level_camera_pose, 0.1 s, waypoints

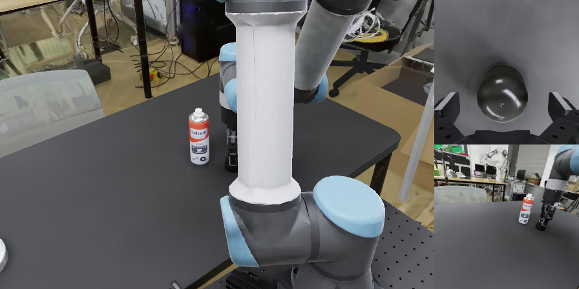R 45 726 967, 1 100 -1, -8 0 -100, 85. Camera 776, 0 59 81, 100 0 0
R511681492501600499492500400085

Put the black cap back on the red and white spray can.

R512684492501600500491500400085
